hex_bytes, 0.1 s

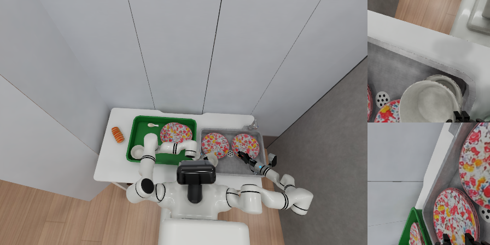R 383 1278 415, -58 45 68, 29 90 -34, 26. L 133 1287 362, 29 95 7, -90 30 -31, 4. Camera 1435, 0 89 46, 100 0 0

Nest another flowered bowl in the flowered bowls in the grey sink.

8008008008008008008947FC815877800800800FFF
